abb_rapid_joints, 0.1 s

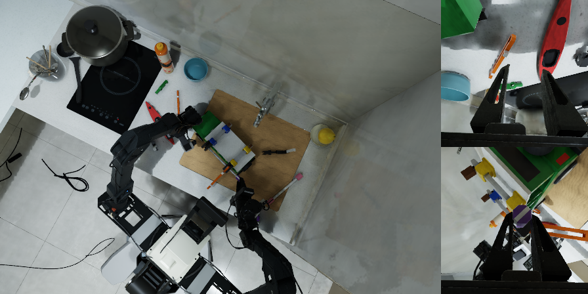R joints 54 91 -47 -37 -16 103, 343 -14 165, 60 61 -52, -68 5 -73, 17. L joints -11 89 -81 47 23 102, 351 338 117, 12 28 -95, -93 36 -1, 32. Camera 237 8 1458, 12 10 -99, 65 -76 1
T_ROB_R: MoveAbsJ [54.1,91.2,-46.8,-36.8,-16.4,102.5], vmax, fine, tool0;
T_ROB_R: g_MoveTo 16.6;
T_ROB_L: MoveAbsJ [-11.0,88.9,-80.7,47.3,23.4,102.3], vmax, fine, tool0;
T_ROB_L: g_MoveTo 31.9;

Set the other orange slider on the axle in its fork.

T_ROB_R: g_MoveTo 0.0;
T_ROB_L: MoveAbsJ [-8.0,87.5,-72.1,34.2,24.9,113.9], vmax, fine, tool0;
T_ROB_L: g_MoveTo 31.2;
